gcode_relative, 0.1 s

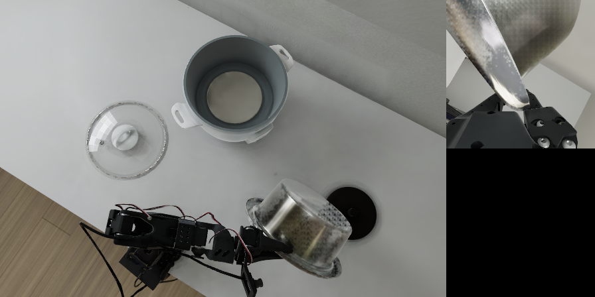R 124 -209 197, 48 -87 -5, 46 21 86, 10. Camera 65 -112 891, 19 15 -97, 61 -79 0

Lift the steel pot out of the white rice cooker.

G91 G1 X-8.2 Y2.5 Z-3.6 A0.8 B-3.9 C-1.5 S21.4
